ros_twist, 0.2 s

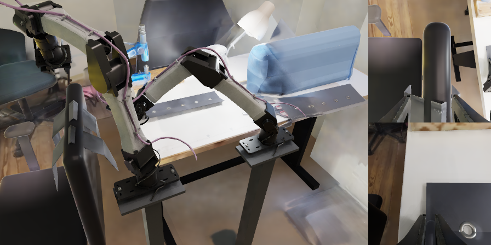R 368 179 25, 80 -5 -59, -6 -100 1, 8. L 363 388 277, 42 -7 -90, -15 -99 1, 37. Camera -612 381 802, 69 -32 -65, -41 -91 0

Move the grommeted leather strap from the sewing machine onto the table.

right_twist: {linear: {x: -0.002, y: 0.000, z: 0.001}, angular: {x: -0.01, y: -0.01, z: -0.01}}
right_gripper: {position: 0.000}
left_twist: {linear: {x: 0.000, y: 0.000, z: 0.000}, angular: {x: 0.00, y: 0.00, z: 0.00}}
left_gripper: {position: 0.038}
